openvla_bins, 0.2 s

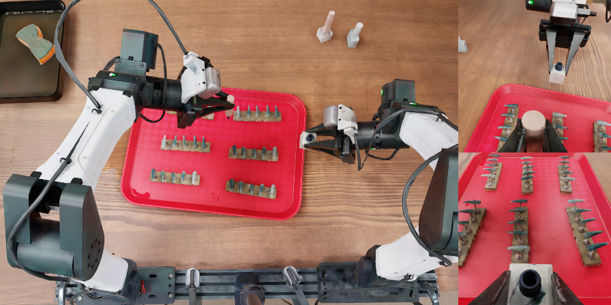R 175 -28 839, -89 3 46, 14 -94 31, 27. L -6 -95 752, 92 7 38, 8 93 -35, 13. Camera 891, 0 -29 -96

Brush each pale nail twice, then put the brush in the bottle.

133 130 128 128 128 130 0 145 130 125 127 131 137 0
